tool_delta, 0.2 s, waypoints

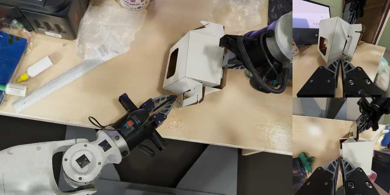R 172 660 242, -37 92 7, -91 -38 17, 2. L 57 740 178, 75 27 61, 63 0 -78, 0. Camera 811, 0 97 24, 100 0 0

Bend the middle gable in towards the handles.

R500501500500500500498 L506498503500501500500
